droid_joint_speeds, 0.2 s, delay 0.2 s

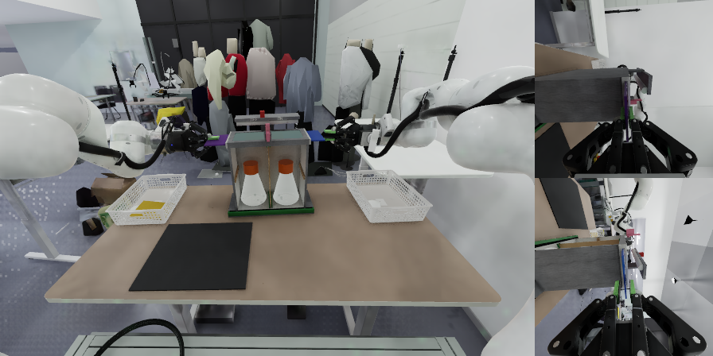R joints -7 34 -2 -82 88 81 155, 697 -228 291, -2 100 2, -1 -2 100, 18. L joints -8 27 15 -92 -94 85 31, 677 178 290, 5 -100 -1, -1 -1 100, 5. Camera -102 -43 547, 88 4 -47, 3 -100 -4

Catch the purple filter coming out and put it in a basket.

[0.00, -0.01, 0.00, -0.02, 0.01, 0.02, -0.01, 0.78, 0.00, 0.00, 0.00, 0.00, 0.00, 0.00, 0.00, 1.00]
